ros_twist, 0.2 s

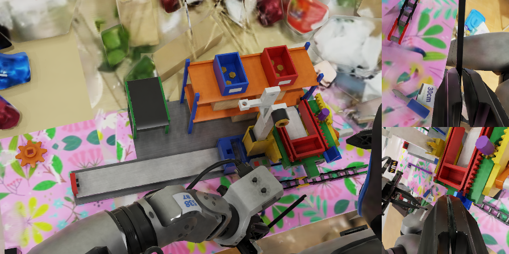R 202 -178 137, 33 77 -55, 33 -64 -70, 0. L 126 -19 60, -12 -69 -71, -92 -20 35, 5. Camera 20 194 715, 40 -21 -89, -28 -95 10

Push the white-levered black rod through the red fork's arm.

right_twist: {linear: {x: 0.012, y: 0.015, z: 0.009}, angular: {x: -0.14, y: -0.13, z: 0.20}}
right_gripper: {position: 0.000}
left_twist: {linear: {x: -0.008, y: -0.035, z: 0.014}, angular: {x: -0.17, y: 0.17, z: 0.14}}
left_gripper: {position: 0.000}
